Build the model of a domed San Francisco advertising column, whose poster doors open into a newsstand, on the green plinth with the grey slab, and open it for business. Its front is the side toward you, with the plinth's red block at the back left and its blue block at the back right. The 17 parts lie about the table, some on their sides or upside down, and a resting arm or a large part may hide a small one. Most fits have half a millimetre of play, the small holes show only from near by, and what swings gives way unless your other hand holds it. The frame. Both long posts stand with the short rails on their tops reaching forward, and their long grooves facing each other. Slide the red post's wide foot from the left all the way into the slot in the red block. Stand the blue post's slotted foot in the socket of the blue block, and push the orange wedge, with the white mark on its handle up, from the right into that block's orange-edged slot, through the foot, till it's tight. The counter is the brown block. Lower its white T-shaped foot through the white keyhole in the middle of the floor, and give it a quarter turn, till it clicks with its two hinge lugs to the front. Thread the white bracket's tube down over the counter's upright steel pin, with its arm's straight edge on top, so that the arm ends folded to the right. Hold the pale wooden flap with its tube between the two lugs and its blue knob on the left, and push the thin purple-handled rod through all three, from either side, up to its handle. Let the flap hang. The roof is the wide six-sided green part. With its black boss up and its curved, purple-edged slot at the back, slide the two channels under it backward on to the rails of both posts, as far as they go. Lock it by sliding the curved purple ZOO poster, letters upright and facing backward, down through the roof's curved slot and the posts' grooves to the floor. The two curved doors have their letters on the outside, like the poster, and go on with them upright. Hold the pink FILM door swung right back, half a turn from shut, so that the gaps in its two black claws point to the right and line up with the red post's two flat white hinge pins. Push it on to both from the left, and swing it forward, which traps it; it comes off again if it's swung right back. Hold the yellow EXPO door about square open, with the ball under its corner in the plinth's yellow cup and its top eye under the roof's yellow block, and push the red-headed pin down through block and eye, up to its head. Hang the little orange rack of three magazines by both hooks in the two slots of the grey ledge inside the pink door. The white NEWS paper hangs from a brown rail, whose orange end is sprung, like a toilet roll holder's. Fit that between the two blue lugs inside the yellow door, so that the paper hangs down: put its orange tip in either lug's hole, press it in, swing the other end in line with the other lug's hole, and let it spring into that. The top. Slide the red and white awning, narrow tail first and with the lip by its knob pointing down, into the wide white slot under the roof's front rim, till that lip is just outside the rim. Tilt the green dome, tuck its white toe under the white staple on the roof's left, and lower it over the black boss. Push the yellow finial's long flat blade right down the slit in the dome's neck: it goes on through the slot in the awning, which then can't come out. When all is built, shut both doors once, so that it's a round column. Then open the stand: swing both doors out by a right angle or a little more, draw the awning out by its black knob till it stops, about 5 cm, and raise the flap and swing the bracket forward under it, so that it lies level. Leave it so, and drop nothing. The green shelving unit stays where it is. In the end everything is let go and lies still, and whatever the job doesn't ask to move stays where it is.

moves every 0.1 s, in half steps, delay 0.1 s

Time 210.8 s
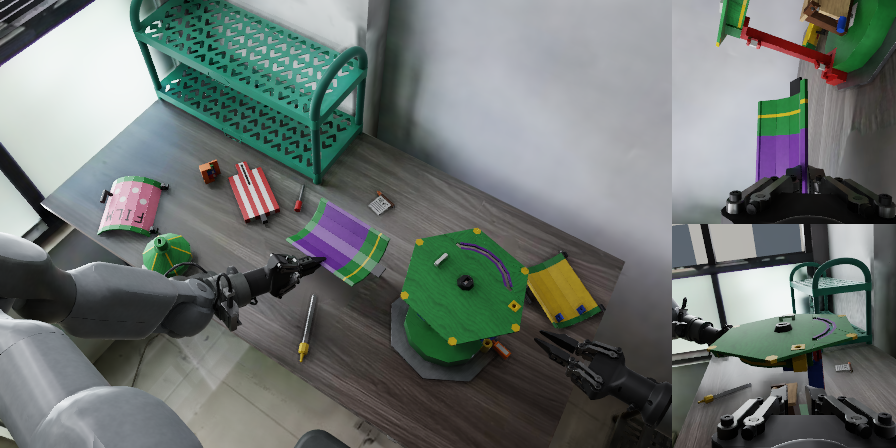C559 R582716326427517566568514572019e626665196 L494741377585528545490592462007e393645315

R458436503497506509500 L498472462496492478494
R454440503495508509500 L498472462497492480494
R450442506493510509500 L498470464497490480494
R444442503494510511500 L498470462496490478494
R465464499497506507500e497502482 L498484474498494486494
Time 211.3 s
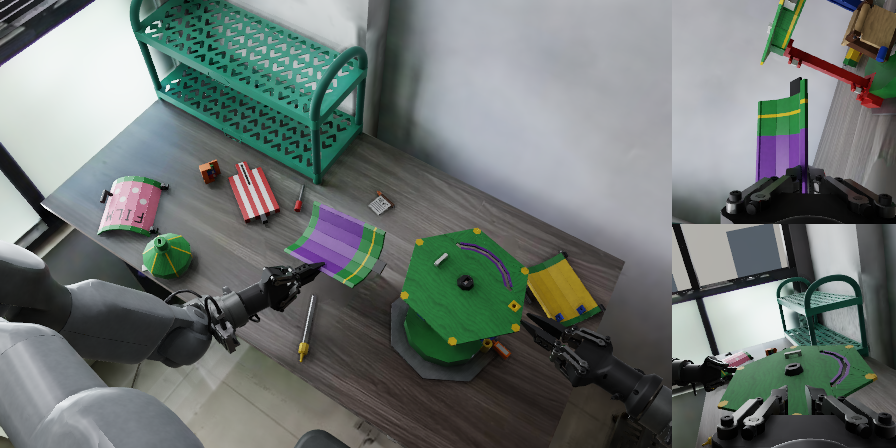C559 R572702328431515571572522566019e627662191 L494733369585514551509591461007e392646314

R458478501493508509500e494510485 L500484474496492488494
R445482509490516514500 L501470469497488482494
R426476504490512516500 L502468459495488481494
R424486504488514516500 L500470460495486481494
R424490508489518518500 L501464457495484479494
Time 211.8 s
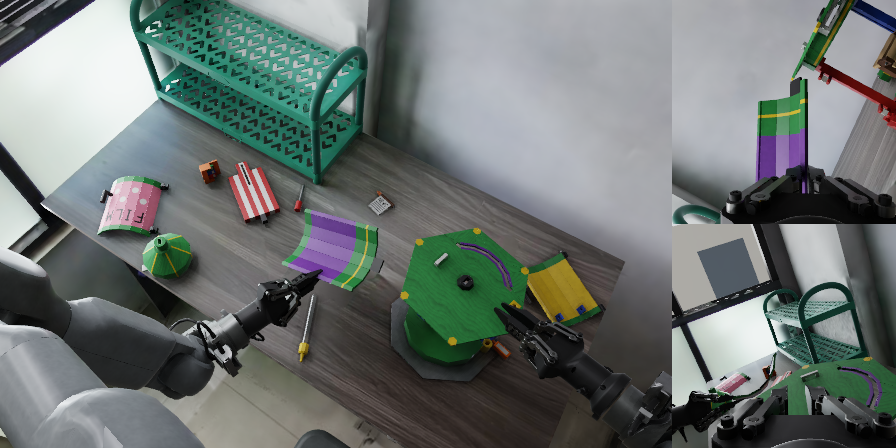C559 R560696330439514578577534554019e626664188 L493726362581502559526588461007e392647313

R424494504490512516500 L503472459493486483494
R424494504490510516500 L504472461494486485494e494518485
R422492508491514518500 L500468462495482483494e493522483
R416492505491514518500e470554515 L502466461493482483494
R416488505491512518500e467558520 L504468461494484485494
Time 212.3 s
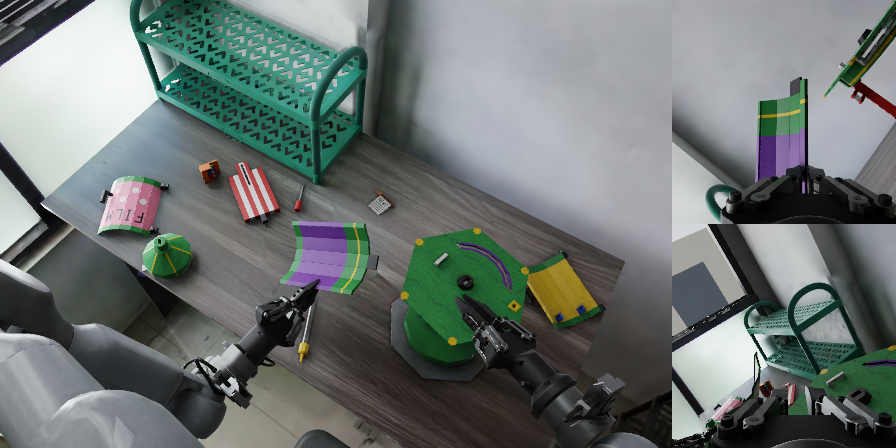C559 R545695334450515585579549538019e622671190 L493718353570493571546581463007e391651310

R416482507491512518500 L502466463496482486494
R420480509490512516500 L502470465494482487494
R438484504496506511500 L502478475494490491494e493520479
R446484503498504511500 L502490489e488510478
R456492505495506509500
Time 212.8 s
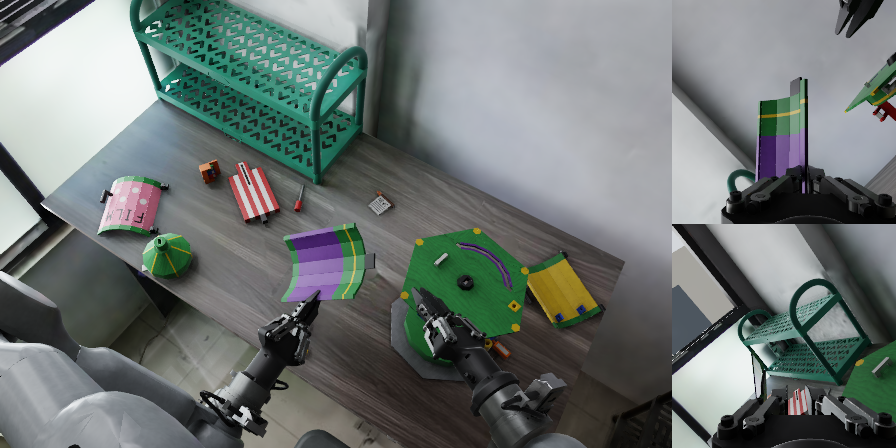C559 R529693336459516590576560524019e614683196 L493711346560490580558574466007e392656308

R454488501495504509500
R462490502497504507500
R468490503499504506500e474528512
R472492501499502504500e477524510 Le491506483
R478494502499502504500 Le489506480
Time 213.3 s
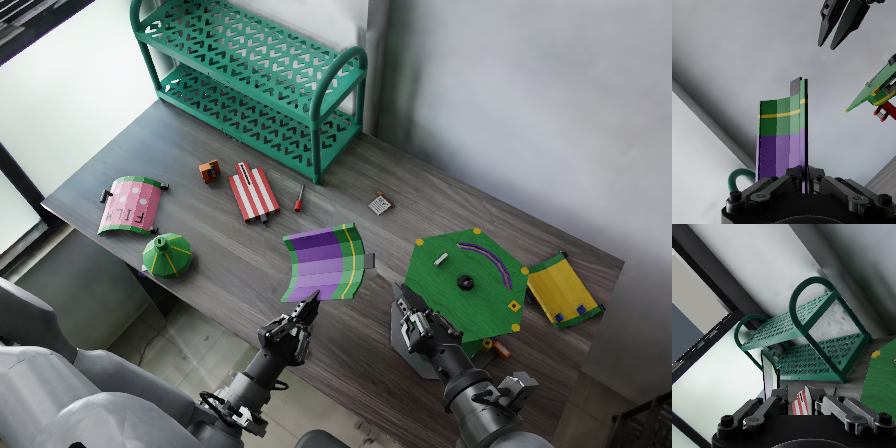C559 R522691337462517591574564519019e610689200 L493711346560490580558574466007e391656307

R482492503499502504500
R482494503499502504500
R480492501499502504500
R484496499
R489496498 Le494508487
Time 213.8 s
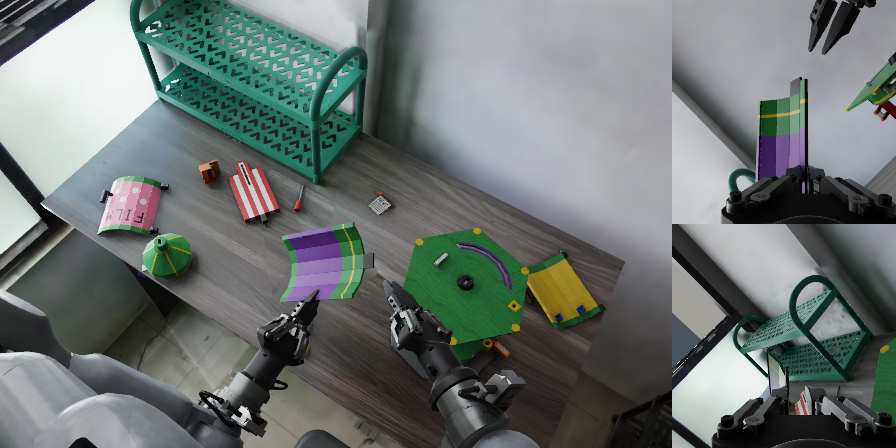C559 R518690338463518591573566517019e607692202 L492711346559490580558574466007e389657304

R496498499 Le494506487
R496498501
R496498501
hold
hold
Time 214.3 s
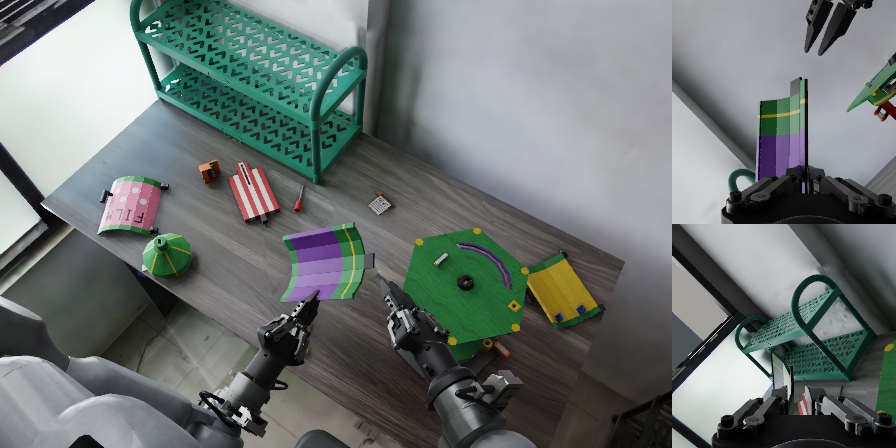C559 R517690338463517591573567517019e606692203 L493711346560490580558574466007e388657303

hold
R489504518
R481508531
R480506529
R482504525
R486504525
R487504522
